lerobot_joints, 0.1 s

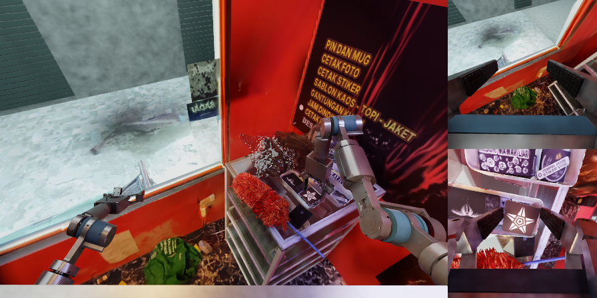R joints 151 -91 -79 -33 -20 95 43, 557 -372 273, -4 -17 -98, -76 -64 14, 71. L joints -81 -90 103 -101 17 45 -19, 579 402 255, 75 2 -66, 1 -100 -2, 92. Torso joints 331. Base. Camera 50 -2 1038, 71 1 -70, 0 -100 -1
{"right_j1.pos": 151.2, "right_j2.pos": -90.6, "right_j3.pos": -78.5, "right_j4.pos": -33.2, "right_j5.pos": -20.3, "right_j6.pos": 94.9, "right_j7.pos": 43.1, "right_grip.pos": 76, "left_j1.pos": -80.8, "left_j2.pos": -89.8, "left_j3.pos": 103.4, "left_j4.pos": -101.1, "left_j5.pos": 17.2, "left_j6.pos": 45.4, "left_j7.pos": -19.0, "left_grip.pos": 99, "t1.pos": 331.0, "forward.pos": 0.0, "left.pos": 0.0, "turn_left.pos": 0.0}

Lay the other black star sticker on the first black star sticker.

{"right_j1.pos": 151.4, "right_j2.pos": -90.4, "right_j3.pos": -78.5, "right_j4.pos": -31.9, "right_j5.pos": -20.3, "right_j6.pos": 93.8, "right_j7.pos": 42.9, "right_grip.pos": 72, "left_j1.pos": -80.8, "left_j2.pos": -89.8, "left_j3.pos": 103.4, "left_j4.pos": -101.1, "left_j5.pos": 17.2, "left_j6.pos": 45.4, "left_j7.pos": -19.0, "left_grip.pos": 99, "t1.pos": 331.0, "forward.pos": -0.1, "left.pos": 0.0, "turn_left.pos": 0.0}
